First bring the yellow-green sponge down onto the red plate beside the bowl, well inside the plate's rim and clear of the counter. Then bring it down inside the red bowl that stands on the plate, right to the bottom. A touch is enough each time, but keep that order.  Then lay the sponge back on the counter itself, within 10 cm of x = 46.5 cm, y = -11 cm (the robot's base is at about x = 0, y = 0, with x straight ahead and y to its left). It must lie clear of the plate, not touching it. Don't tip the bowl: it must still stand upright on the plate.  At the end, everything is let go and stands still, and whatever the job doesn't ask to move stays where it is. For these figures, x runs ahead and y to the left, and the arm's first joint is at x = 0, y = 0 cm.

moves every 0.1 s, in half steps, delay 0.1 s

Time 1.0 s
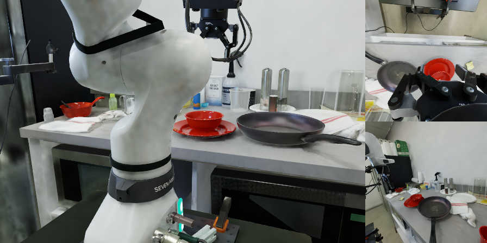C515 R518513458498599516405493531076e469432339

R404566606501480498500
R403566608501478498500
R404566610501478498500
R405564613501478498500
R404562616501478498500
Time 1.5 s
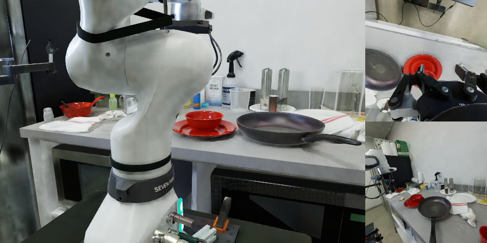C515 R499526476498598517401495515076e475428353

R405562619500478500500
R402564620502478501500
R401564622502478501500
R401566624500480500500
R401566624500478500500
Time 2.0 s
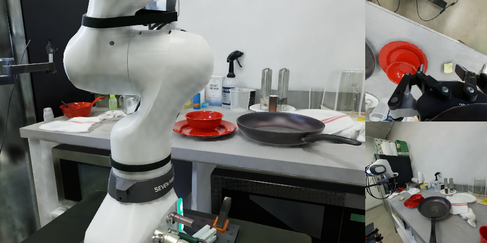C515 R481538494497598518400497499076e478425375

R403566625501478498500
R413578620501478496500
R420588614501476496500
R440594596501478496500
R457594580501482496500
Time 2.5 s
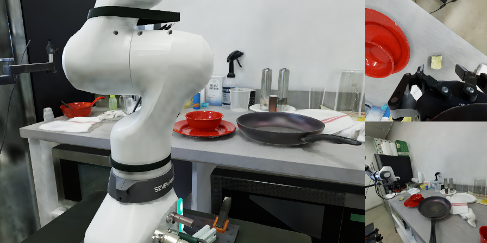C515 R463551512495598518401498483076e479430398

R477576558501486496500
R489558543503490499500
R496530531503494499500
R499508523
R501496518
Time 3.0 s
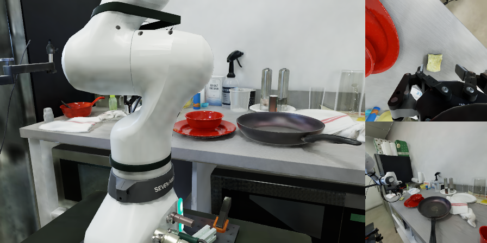C515 R459565519494598517403498476076e480436413

R503492514
R502492512
R503494510
R503496508
R502498505
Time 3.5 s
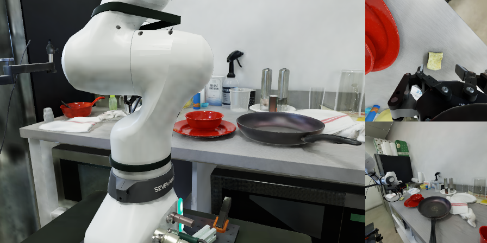C515 R459564521495598518403499475076e480437413

hold
hold
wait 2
R501522507500502500500
R501542513500504500500
R500558517
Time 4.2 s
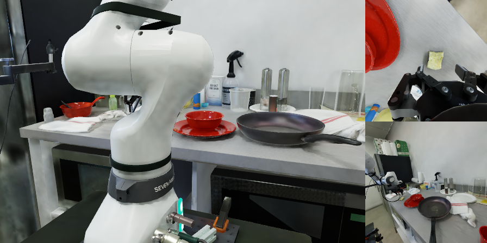C515 R459565521495598518403500475076e480437414

R498564521500508500500
R496558520500508500500
R493544517500508500500
R492532514502506501500
R493524512502506501500
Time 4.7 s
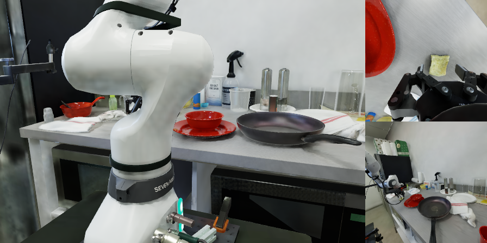C515 R460576524495598517403500475076e480442421

R494520510503506499500
R494518509501506498500
R494518509501506498500
R494518509
R495516507
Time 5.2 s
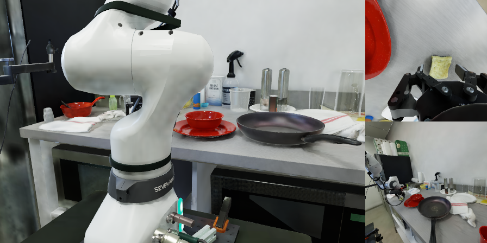C515 R459580525495598517403500475076e480445424

R496512505
R496506505
R496502505
R495498502
R495498502502506501460
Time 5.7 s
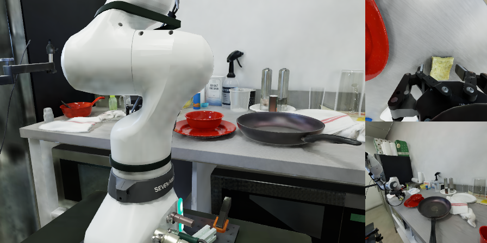C515 R459581525495598517403500475076e480446426

R496498500502506501460
R496500500502504501460
R498500499500502500460
R499500497500502500460
R501500498500500500460
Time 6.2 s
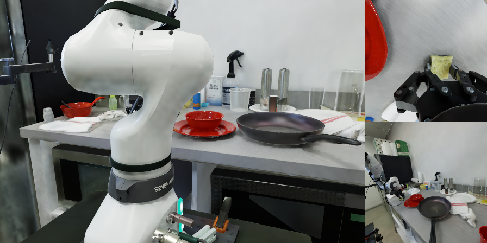C515 R459581526496598518403500478046e479446426

R501500498500500500460
R501500498500500500460
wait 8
R503478493
R503454488
R512418477496506500490
R521386463489512500490
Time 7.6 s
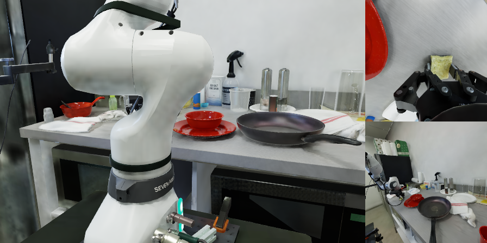C515 R459580526496598519402500478046e479445424

R552390441483518500490
R577404425480520501490
R600436411480520503490
R616460404480520503490
R623474403480518503490
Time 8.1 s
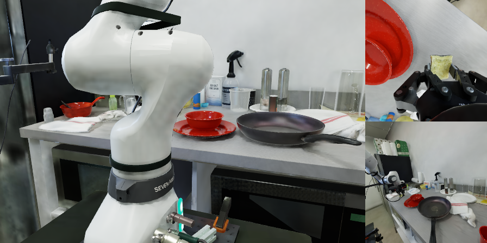C515 R472565519499599512401501490046e481437413

R622478405479516504490
R617476407479516504490
R615474408481516505490
R609472412483514506490
R605472415483514506490
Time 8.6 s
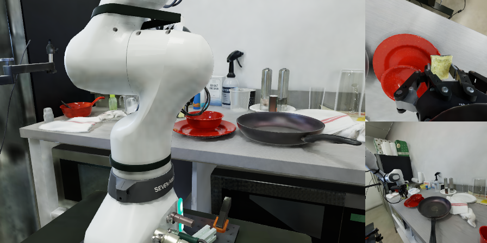C515 R498563505502600501400502504046e486433406

R588474425484512507490
R574474435486510507490
R548478450488506508490
R529480460491502507490
R509482473494500509490
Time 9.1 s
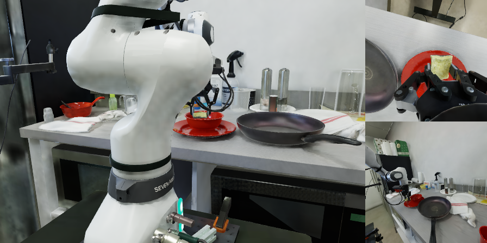C515 R516561494502600493401503514046e489431401

R496484483495496507490
R490484487497496507490
R488484487497496507490
R487484488497496507490
R487484488497496507490
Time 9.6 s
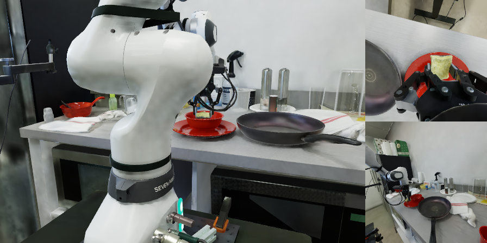C515 R518561492501600492401503515046e489431401

R490486492498496506490
R493490495
R496494499
hold
hold
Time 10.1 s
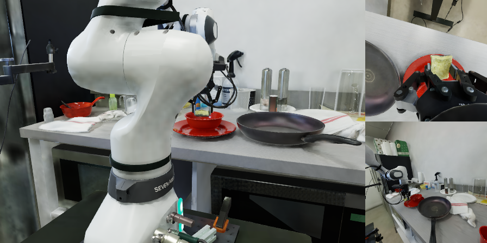C515 R517558491499600491401500513046e489430399

hold
hold
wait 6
R501524507
R503546514
R506570528
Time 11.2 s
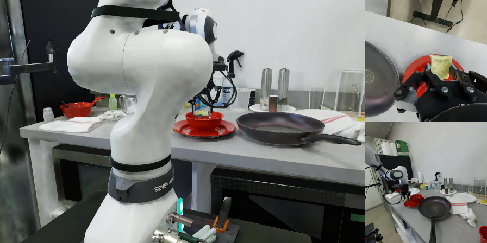C515 R517559491499600490401500513046e489431400

R508588544
R510572545
R511562548
R511552548
R509540542
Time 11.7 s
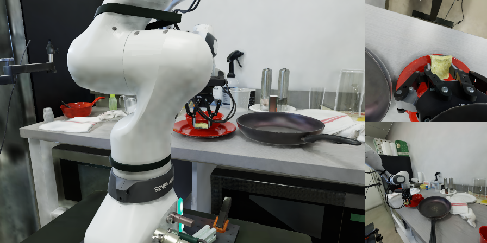C515 R517572493498599489401499513046e492435409

R507536535
R506532528
R506530524
R506528522
R507528520
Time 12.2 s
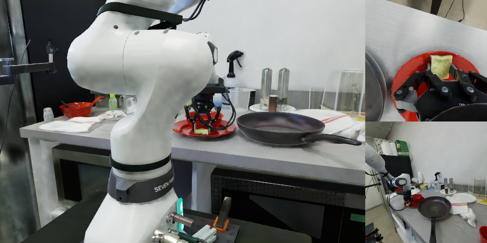C515 R517578496498599489401499513046e494438414

R507522520
R505522519
R505522519
R505522519
R507504516
R506486513
R502456494
R500426478
